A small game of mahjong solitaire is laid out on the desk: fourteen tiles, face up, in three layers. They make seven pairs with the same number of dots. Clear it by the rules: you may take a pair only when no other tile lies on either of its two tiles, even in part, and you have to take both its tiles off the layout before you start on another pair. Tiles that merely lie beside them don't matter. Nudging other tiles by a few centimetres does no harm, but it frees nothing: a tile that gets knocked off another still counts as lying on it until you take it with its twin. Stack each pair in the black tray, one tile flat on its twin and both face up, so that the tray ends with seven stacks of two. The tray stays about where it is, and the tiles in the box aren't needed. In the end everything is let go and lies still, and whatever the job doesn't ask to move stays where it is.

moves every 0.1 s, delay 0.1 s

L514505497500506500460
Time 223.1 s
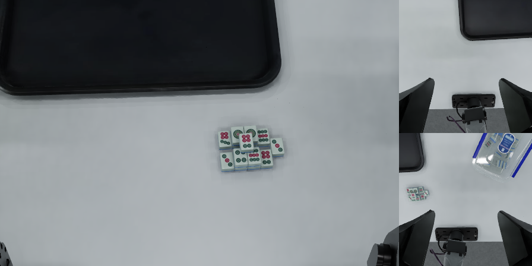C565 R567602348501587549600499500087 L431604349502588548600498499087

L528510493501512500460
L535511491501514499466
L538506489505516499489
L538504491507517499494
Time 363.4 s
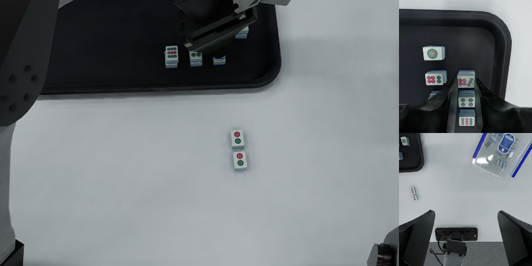C565 R567602348501587549600499500087 L510670366557582504507500400022

hold
hold
hold
L500500500500500500514
L500500500500500500514
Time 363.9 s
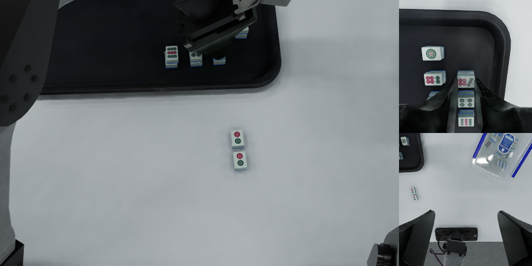C565 R567602348501587549600499500087 L511670366557582504507500400024

L500500500500499500511
hold
hold
hold
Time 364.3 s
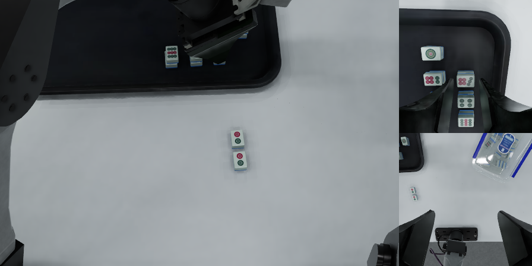C565 R567602348501587549600499500087 L510670366557582504507500400034

L500494500
L500489500
L500479499
L500468498
L503462486
L506458473
L505459465
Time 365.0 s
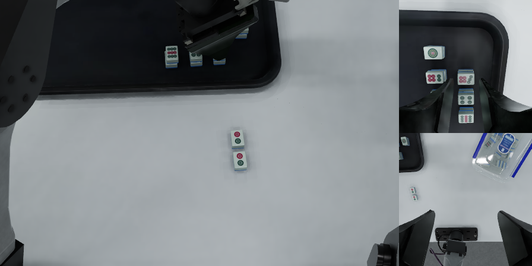C565 R567602348501587549600499500087 L511666365558582504507500400034

L507469455
L505483453
L504494452500498503500
L503493470502497502500
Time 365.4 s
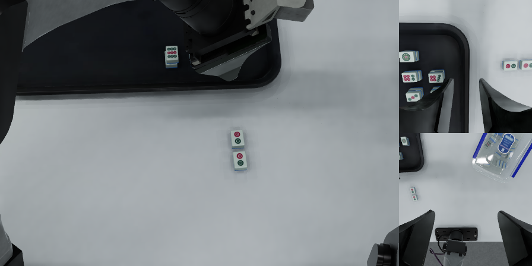C565 R567602348501587549600499500087 L513662349557582500504497400034

L506493477504496500500
L508494480506496498500
L507497477505496498500
L508492485506497498500
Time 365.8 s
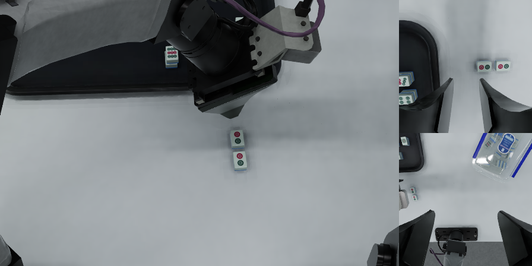C565 R567602348501587549600499500087 L514666338555584498504495400034

L508492494506496497500
L507493498507496497500
L506496495506497497500
L507495495506497498500
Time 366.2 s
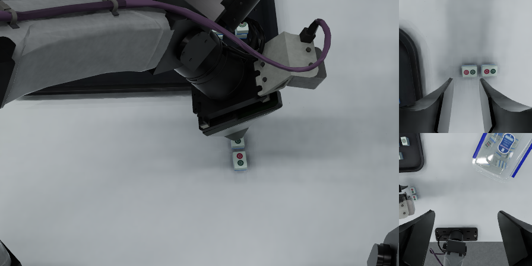C565 R567602348501587549600499500087 L515669334555584499505495400034

L507491500506497497500
L506490504506497497500
L505491506506498497500
L504494505505498497500
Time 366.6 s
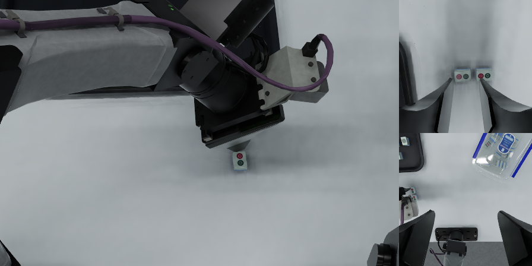C565 R567602348501587549600499500087 L516671333555583500506496400034

L503496505505498498500
L503497504505498498500
L503495504505498498500
L503494504504498499500
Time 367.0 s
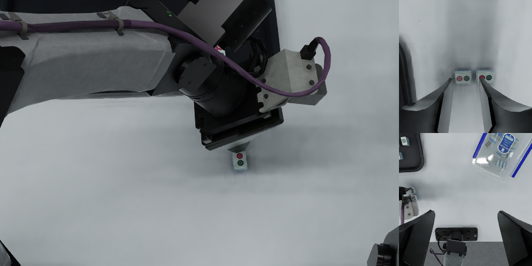C565 R567602348501587549600499500087 L516672333556583501506497400034

L503492505504498499500
L503491505504498499500
L503491505504498499500
L503491505504498499500
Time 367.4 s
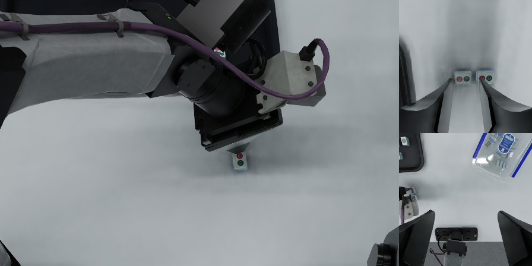C565 R567602348501587549600499500087 L516672333556583502507497400034

L503492504504499499500
L503492503503499499500
L503492502
L503493502
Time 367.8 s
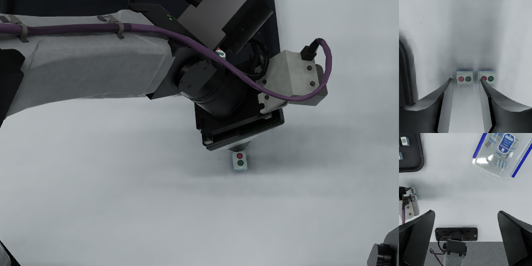C565 R567602348501587549600499500087 L516671334556583504508500400034

L502495502
L502497502
L502498501
L502498501
L502498501
L502498501
hold
